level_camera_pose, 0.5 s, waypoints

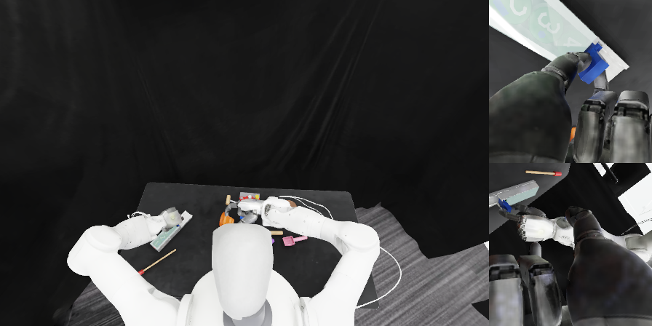R -55 993 498, -73 57 -37, 45 0 -89, 52, tips -40 -63 204, -38 -126 202, -19 -75 100, -1 -79 94, 18 -86 82. L -348 1159 572, -18 92 34, 63 -16 76, 11, tips -40 84 194, -40 105 194, -27 76 99, -7 78 93, 13 87 85. Camera 1209, 0 77 64, 100 0 0
R486748375427557463545500411052t500500500i500500500m500500500r500500500l500500500 L413790393482592534563484576011t500500500i500500500m500500500r500500500l500500500

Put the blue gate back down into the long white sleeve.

R486748375427557463545500411054 L413790393482592534563484576000
